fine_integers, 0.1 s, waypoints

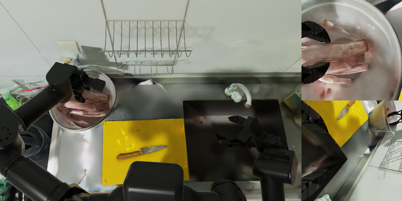R 314 -322 198, 48 54 -69, 75 -67 0, 94. L 499 323 140, 0 3 -100, -96 29 1, 56. Camera 70 20 1239, 34 -2 -94, -1 -100 2
31430,-32169,19848,-23962,-10707,-10250,9368,49875,32257,14006,-18594,25071,434,5561

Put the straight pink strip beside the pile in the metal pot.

33819,-25320,21644,-22583,-13833,-8531,8569,49020,32260,20163,-18592,25002,308,5602
